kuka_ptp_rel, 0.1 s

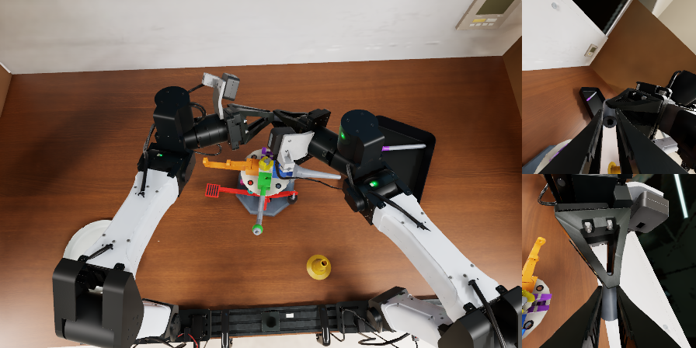R joints 22 78 57 7 -24 -64, 380 -21 315, 67 71 -21, 50 -23 83, 19. L joints -14 90 66 12 58 -30, 381 3 319, 28 -95 -11, -71 -29 65, 17. Camera 30 31 903, 37 -2 -93, -5 -100 0

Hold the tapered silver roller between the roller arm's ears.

R: GRIP(0.0)
L: GRIP(25.9)
